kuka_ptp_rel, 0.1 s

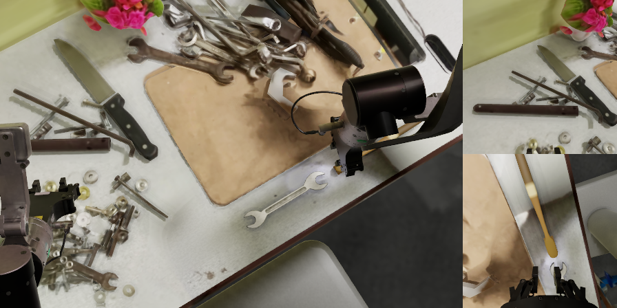R joints 115 52 -138 -122 -105 -58 -12, 297 -215 63, 0 0 -100, -95 31 0, 22. L joints -18 44 24 -115 -67 68 27, 468 200 93, 58 -21 -79, -42 -91 -6, 32. Camera 188 49 941, 21 -13 -97, -51 -86 0

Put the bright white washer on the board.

R: PTP_REL {A1 1.68, A2 2.85, A3 -1.47, A4 0.31, A5 -1.12, A6 -0.45, A7 -1.27}
R: GRIP(21.8)
L: PTP_REL {A1 -6.06, A2 1.95, A3 6.35, A4 2.01, A5 -3.20, A6 -0.11, A7 -0.30}
